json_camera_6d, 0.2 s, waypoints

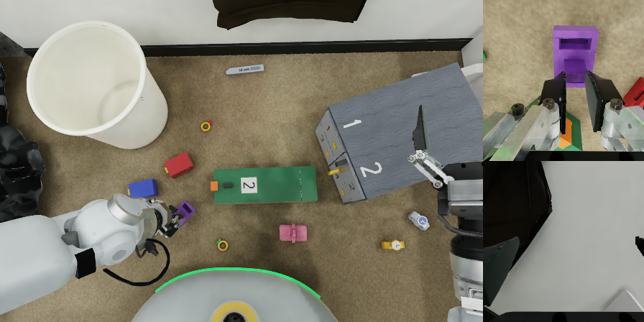R 277 -77 388, -11 -99 2, 75 -9 -66, 100. L -157 131 790, 21 7 98, -70 -68 20, 20. Camera 860, -7 -19 -98
{"right": {"position": [0.277, -0.077, 0.388], "rotation": [-0.654, 0.057, -0.754, 0.749, -0.094, -0.656], "gripper": 0.100}, "left": {"position": [-0.157, 0.131, 0.790], "rotation": [-0.679, 0.728, 0.093, -0.705, -0.682, 0.197], "gripper": 0.020}}

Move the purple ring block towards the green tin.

{"right": {"position": [0.277, -0.077, 0.388], "rotation": [-0.654, 0.057, -0.754, 0.749, -0.094, -0.656], "gripper": 0.100}, "left": {"position": [-0.159, 0.132, 0.811], "rotation": [-0.693, 0.715, 0.098, -0.692, -0.697, 0.188], "gripper": 0.008}}
